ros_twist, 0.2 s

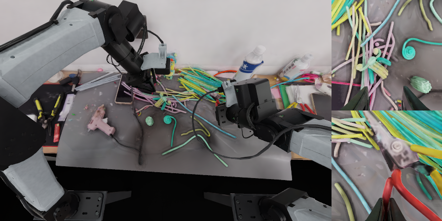R 312 -183 83, 59 18 -79, 29 -96 -1, 7. L 360 56 160, -3 -46 -89, -100 4 2, 34. Camera 59 4 557, 46 1 -89, 2 -100 -1

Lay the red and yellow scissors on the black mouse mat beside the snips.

right_twist: {linear: {x: -0.033, y: 0.113, z: 0.056}, angular: {x: -0.02, y: 0.02, z: 0.78}}
right_gripper: {position: 0.000}
left_twist: {linear: {x: -0.001, y: -0.002, z: 0.002}, angular: {x: -0.01, y: 0.00, z: -0.01}}
left_gripper: {position: 0.035}
